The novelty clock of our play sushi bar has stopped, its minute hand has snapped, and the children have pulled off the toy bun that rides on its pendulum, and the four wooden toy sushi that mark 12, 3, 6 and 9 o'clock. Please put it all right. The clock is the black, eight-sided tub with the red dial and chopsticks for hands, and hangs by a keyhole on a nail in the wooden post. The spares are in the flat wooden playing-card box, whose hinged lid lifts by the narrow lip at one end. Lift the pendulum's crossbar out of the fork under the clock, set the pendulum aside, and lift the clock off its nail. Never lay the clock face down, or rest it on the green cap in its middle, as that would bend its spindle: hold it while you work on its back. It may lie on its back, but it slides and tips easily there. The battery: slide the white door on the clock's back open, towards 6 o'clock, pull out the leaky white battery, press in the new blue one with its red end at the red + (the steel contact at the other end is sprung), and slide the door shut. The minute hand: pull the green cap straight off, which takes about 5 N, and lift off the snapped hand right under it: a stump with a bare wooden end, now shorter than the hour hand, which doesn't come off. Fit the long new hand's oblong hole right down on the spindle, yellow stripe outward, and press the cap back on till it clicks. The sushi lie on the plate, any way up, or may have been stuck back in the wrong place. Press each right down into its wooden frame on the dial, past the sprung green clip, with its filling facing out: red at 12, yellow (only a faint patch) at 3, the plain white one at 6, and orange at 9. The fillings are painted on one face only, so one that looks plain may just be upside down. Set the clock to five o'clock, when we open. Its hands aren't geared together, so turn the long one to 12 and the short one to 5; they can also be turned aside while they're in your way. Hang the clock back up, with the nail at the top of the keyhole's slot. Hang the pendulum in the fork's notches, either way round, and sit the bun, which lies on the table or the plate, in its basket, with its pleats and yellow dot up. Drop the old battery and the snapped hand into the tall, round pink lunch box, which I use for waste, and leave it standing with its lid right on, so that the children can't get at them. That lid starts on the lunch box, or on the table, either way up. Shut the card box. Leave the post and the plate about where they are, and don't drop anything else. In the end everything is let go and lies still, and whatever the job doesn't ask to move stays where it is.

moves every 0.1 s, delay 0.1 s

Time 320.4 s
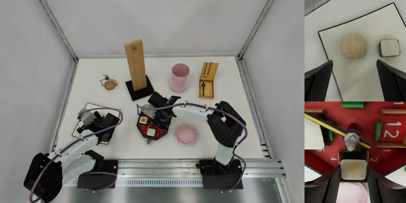C560 R507734344472596506525501597041 L410725340429547552560501580077

R498511500
R497511500
R497510500
R496510500
